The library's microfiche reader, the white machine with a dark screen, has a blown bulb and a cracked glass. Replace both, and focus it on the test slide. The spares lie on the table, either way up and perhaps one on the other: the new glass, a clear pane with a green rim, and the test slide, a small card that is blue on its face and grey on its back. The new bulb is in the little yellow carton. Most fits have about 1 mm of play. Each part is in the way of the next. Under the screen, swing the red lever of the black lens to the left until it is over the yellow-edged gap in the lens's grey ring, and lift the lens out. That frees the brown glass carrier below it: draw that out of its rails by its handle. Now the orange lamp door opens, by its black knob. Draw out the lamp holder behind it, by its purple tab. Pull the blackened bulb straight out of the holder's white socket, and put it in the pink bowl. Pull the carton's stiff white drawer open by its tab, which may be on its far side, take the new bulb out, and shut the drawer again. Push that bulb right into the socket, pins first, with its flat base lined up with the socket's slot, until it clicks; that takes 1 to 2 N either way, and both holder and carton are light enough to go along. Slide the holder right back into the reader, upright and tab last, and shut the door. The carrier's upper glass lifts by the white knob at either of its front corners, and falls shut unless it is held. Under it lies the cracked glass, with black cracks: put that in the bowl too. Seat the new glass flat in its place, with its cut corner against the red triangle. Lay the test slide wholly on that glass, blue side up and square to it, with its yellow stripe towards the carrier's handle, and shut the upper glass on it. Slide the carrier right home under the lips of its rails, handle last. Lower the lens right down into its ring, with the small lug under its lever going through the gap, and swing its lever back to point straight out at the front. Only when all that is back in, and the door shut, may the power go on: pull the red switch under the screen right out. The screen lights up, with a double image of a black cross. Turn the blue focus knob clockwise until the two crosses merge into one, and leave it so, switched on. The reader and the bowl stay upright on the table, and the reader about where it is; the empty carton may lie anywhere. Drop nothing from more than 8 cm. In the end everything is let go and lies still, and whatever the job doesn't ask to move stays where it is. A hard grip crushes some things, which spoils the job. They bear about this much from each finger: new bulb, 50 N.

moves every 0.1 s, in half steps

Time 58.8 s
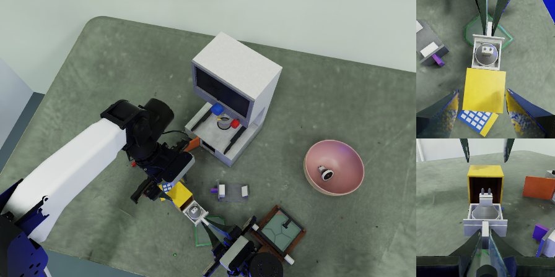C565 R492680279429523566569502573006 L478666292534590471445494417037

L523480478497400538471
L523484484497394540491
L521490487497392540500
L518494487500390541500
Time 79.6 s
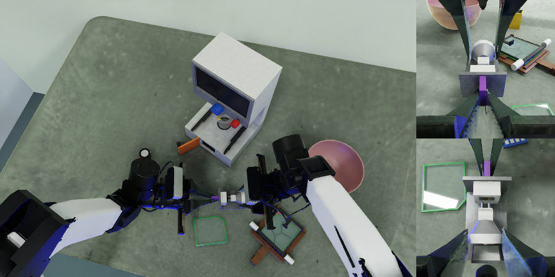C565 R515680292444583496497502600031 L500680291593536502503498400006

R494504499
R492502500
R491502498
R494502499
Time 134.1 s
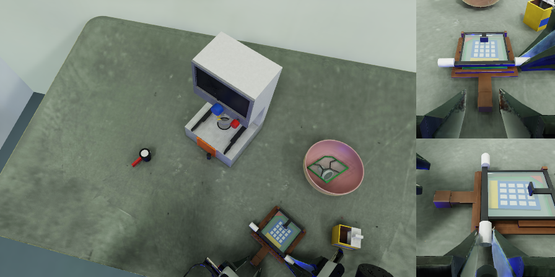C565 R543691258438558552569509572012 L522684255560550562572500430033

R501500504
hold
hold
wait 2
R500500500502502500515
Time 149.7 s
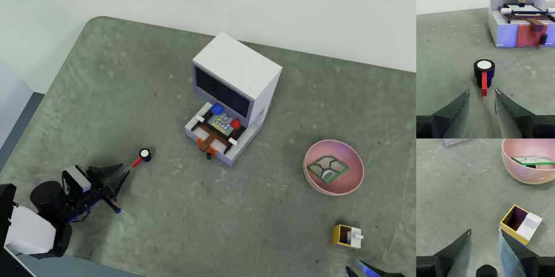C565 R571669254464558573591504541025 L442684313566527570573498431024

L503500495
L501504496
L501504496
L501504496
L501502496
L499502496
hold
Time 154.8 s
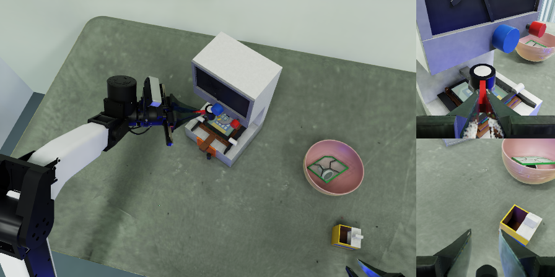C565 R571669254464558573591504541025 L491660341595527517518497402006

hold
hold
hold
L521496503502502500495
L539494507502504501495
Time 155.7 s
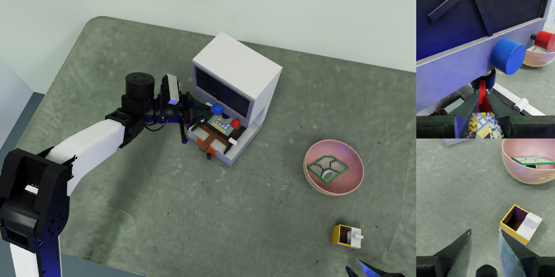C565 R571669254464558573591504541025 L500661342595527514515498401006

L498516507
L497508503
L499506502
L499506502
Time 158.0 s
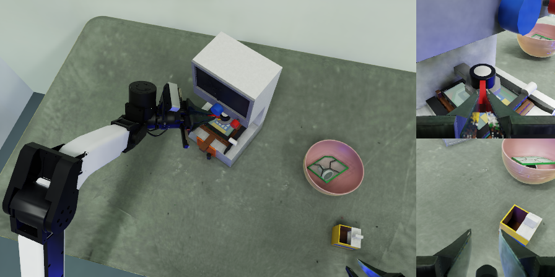C565 R571669254464558573591504541025 L500669343595526515516499401006

L500504500
L500504498
L500504500
L500504500
L500504500
L500504500
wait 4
L501502496499486502495
L502500493499472502495
L499498496500462502495
L500496498500460500495
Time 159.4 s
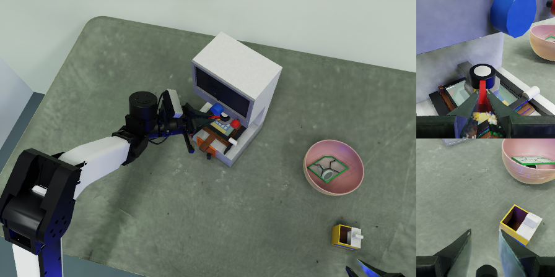C565 R571669254464558573591504541025 L500669342591527531532500405006

L500496498500460498495
L498498500500458498495
L498498500500458500495
L498498500500458500495
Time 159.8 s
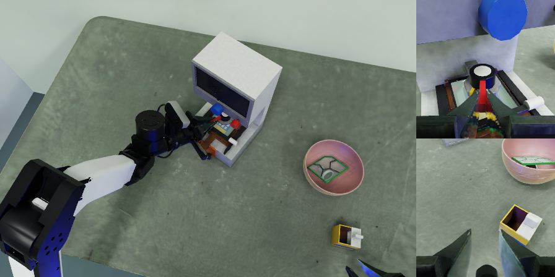C565 R571669254464558573591504541025 L501669340581527552554499416006

L498498500500458500495
L498498500500458500495
L499498502500458500495
L499498502500458500495
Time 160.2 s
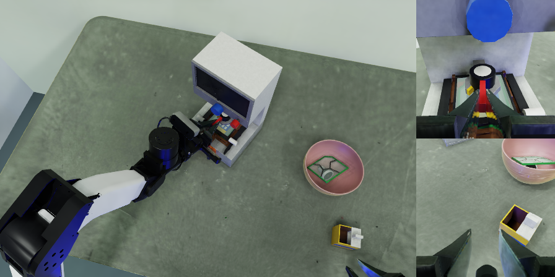C565 R571669254464558573591504541025 L502669339566527570573499432006

L497498505500472500495
L493498506500486500495
hold
hold
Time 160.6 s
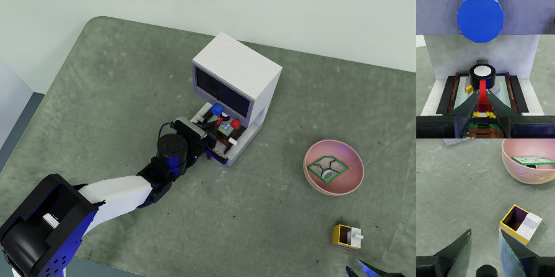C565 R571669254464558573591504541025 L503668339560527575578500438006

hold
L499498502500500500519
L499498502500500500519
L499494502501500498513
L500482502505500495500
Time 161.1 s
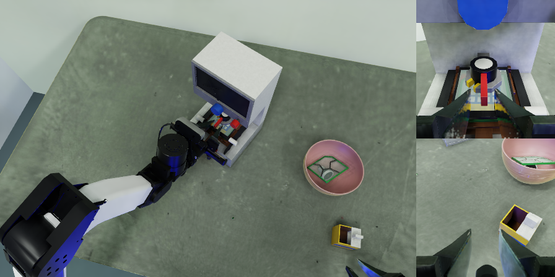C565 R571669254464558573591504541025 L502670339559529575578500438023

L487474481505500497500
L471472458
L472448445507500494509
L479430441510500491509
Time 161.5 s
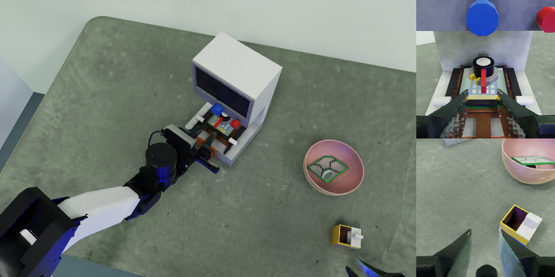C565 R571669254464558573591504541025 L497664331559527576579500438030

L508418447518500487500
L531418449519500485500
L544436460517500486500
L545450475517500486500
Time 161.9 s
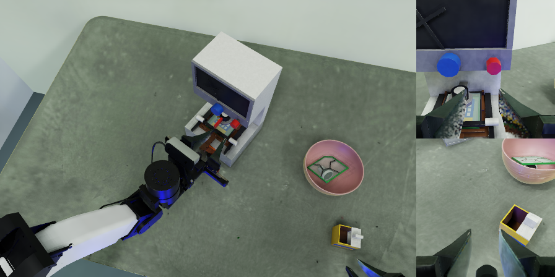C565 R571669254464558573591504541025 L504651322562513577578500437032

L526470489510498491500
L509486496505498495500
L500492502
L500494500
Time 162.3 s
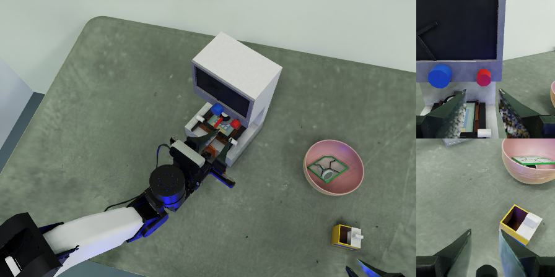C565 R571669254464558573591504541025 L506649321562509578578500438032

L500496500
L500496500
hold
hold
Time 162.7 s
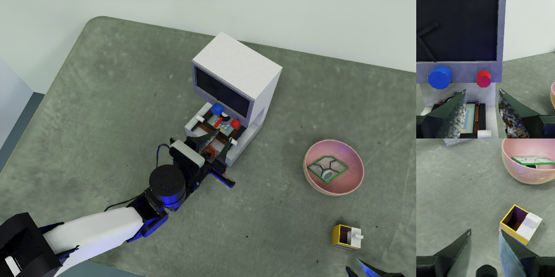C565 R571669254464558573591504541025 L506649321562509578578500438032

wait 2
L512500516
L526502531
L530506538496500501500
L530510538
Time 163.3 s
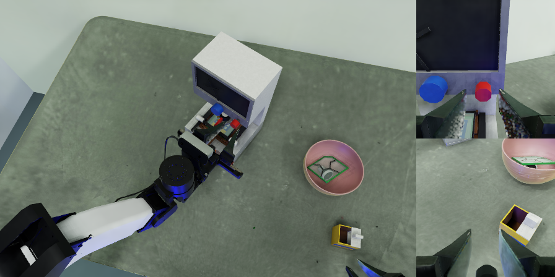C565 R571669254464558573591504541025 L510648327561508579579499439032

L518510522
L506510507
L502504501
hold
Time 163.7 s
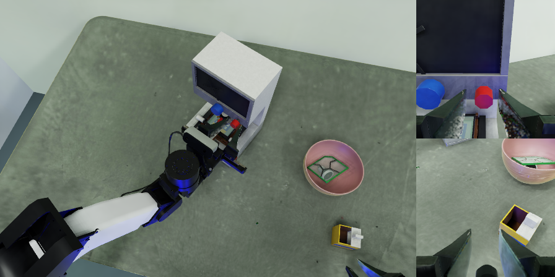C565 R571669254464558573591504541025 L512649328561509579579499439032

hold
hold
hold
hold
hold
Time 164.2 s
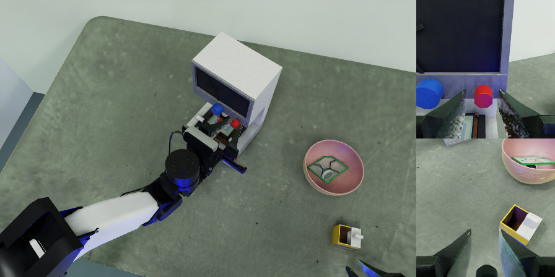C565 R571669254464558573591504541025 L512650328562510578579499438032

L500500500500500498468
L500500500500500498468
L498500500500500500484
L498500500500500500484
L498500500500500500484
hold
L495500497
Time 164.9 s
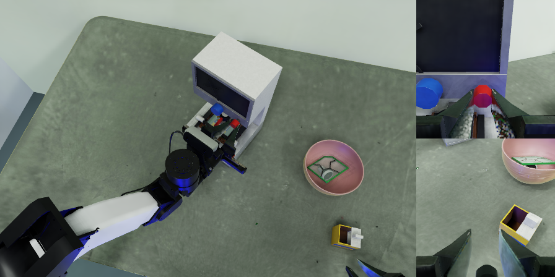C565 R571669254464558573591504541025 L512650328562510578578499438017

L492500492
L489500488
L488500486
L494500491
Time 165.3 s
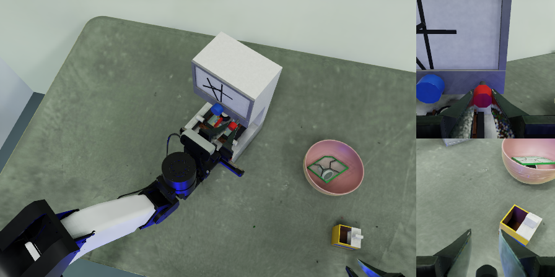C565 R571669254464558573591504541025 L511650327562510578578499437017

L497500497
L495500497
L497500495
L497500497
L497500497
L497500495
L497500495
L495500497500498500516
L495500495500498500516
L497498497500498500512
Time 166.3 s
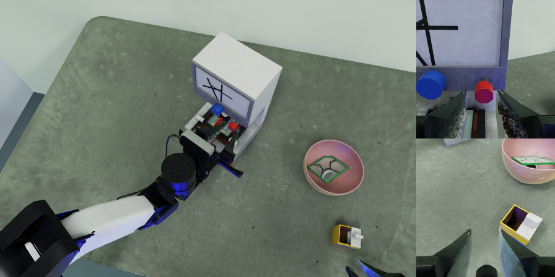C565 R571669254464558573591504541025 L510650327562510578578499438031

L499494496
L481494480499500494500
L462494462496500491500
L449494494480498462511
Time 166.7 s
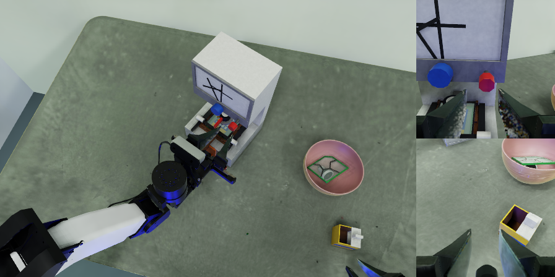C565 R571669254464558573591504541025 L505649323562509578579492439034

L443494535465498432511
L447500544463498431505
L462502532469500442500
L487500514484502467500
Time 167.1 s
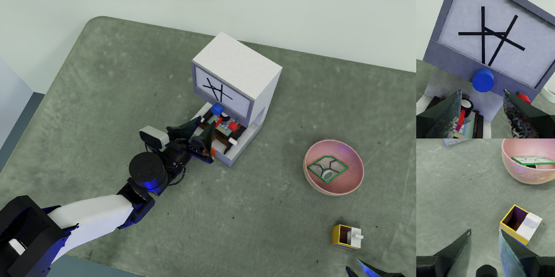C565 R571669254464558573591504541025 L496649330561501579570452447042

L499502502493504487500
L501504498
L501504498
L502504500
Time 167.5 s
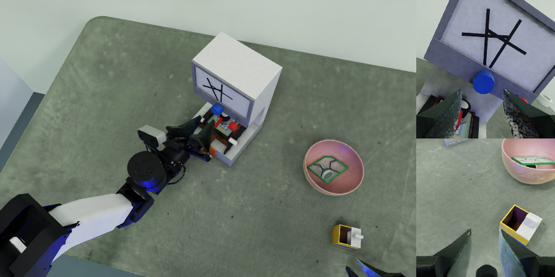C565 R571669254464558573591504541025 L496648330562500579567448447042

L502504500
L502504500
L500504500
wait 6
L512500514
L526500529
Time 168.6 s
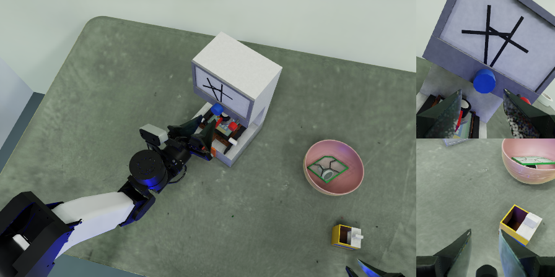C565 R571669254464558573591504541025 L497649332562501578567448447042

L531500536
L531500536500502502500
L521498520
L510498506
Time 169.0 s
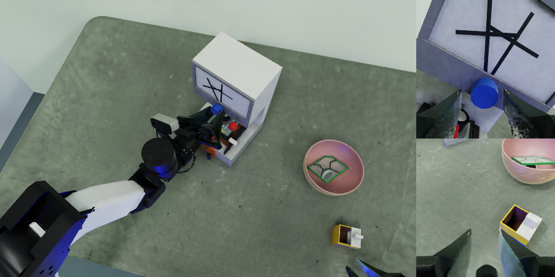C565 R571669254464558573591504541025 L502650337563501578567449447042

L502498501
L502496501
L502496501
L502496501
hold
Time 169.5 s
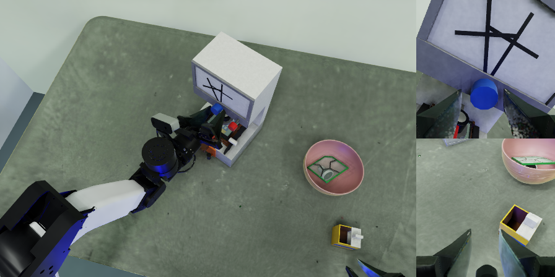C565 R571669254464558573591504541025 L502649337563501578567449447042

hold
hold
L500498500500500500460
L500500500500500500460
L500500500500500500474
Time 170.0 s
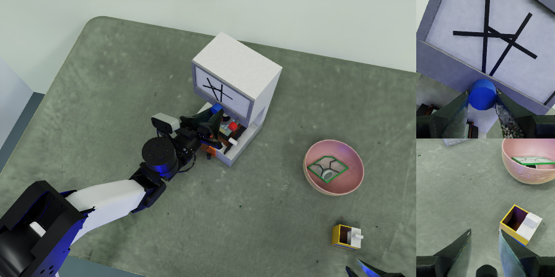C565 R571669254464558573591504541025 L502649337563501578567449446026

L500500500500500500475
L500500500500500500475
hold
L500500500509500510490
L500500500517500520490
L500500500521500528490
L500500500524500529490
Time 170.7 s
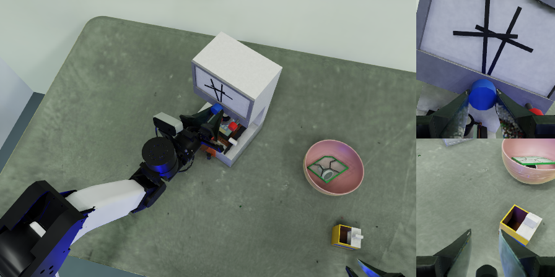C565 R571669254464558573591504541025 L502649337563501578573463442026

L500500500524500529490
L500500500524500529490
L500500500524500529490
L500500500524500529490
